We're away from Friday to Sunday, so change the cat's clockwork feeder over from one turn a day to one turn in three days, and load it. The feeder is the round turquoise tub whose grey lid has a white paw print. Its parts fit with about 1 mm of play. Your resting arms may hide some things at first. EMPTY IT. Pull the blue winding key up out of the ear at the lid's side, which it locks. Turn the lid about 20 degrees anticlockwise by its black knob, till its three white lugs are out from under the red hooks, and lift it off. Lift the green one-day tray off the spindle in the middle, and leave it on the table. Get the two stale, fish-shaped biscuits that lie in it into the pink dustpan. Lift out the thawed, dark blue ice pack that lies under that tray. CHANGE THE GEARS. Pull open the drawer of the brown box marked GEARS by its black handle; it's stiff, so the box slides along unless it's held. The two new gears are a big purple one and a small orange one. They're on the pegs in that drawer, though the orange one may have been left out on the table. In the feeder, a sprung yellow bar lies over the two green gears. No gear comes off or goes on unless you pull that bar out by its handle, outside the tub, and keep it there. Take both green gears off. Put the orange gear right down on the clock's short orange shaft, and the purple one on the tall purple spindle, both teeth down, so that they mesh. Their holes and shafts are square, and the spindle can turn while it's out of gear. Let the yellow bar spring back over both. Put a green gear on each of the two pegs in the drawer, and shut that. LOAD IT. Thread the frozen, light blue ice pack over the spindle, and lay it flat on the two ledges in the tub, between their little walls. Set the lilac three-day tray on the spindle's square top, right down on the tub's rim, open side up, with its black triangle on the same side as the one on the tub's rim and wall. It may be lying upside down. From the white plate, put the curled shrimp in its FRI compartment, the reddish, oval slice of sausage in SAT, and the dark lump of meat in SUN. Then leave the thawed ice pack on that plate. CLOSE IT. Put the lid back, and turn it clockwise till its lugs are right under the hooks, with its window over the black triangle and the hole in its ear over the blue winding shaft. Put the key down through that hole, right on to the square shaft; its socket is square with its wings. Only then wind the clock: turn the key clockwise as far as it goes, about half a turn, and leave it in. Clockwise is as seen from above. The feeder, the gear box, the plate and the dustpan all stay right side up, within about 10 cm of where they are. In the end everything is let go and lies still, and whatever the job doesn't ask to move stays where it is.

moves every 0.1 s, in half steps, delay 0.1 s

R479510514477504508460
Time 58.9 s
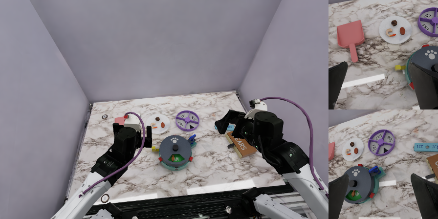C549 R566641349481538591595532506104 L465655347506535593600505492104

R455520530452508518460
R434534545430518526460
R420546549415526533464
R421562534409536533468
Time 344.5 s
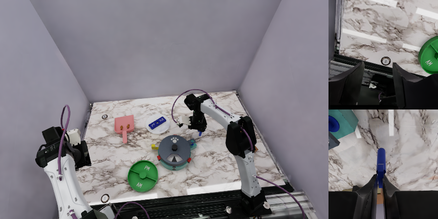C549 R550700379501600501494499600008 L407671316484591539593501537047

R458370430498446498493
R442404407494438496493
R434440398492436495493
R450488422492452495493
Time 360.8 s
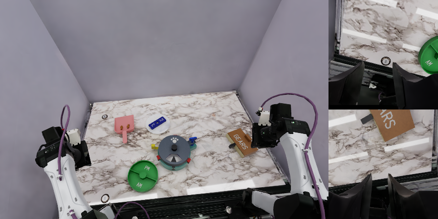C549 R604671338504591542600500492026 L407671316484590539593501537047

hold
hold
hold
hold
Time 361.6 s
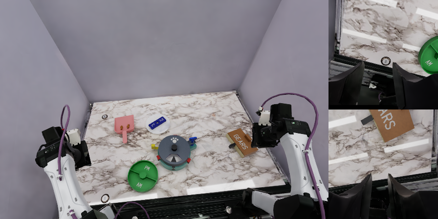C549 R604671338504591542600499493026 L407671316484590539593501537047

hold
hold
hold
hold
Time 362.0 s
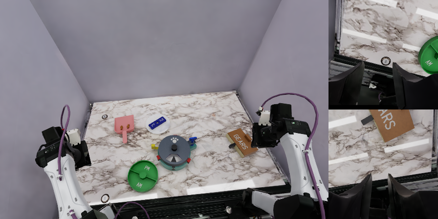C549 R604671338504591542600500492026 L407671316484590539593501537047

done
